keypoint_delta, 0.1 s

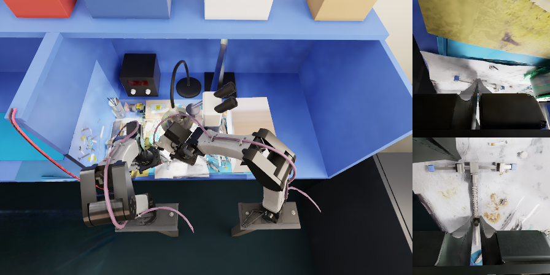R -59 834 325, -33 94 13, 28 -4 96, 10. L -156 840 324, 25 96 9, -34 0 94, 0. Camera 852, 2 89 46, 100 -2 0

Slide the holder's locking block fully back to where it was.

R499499499495502481506500520 L501499500502501499502500499
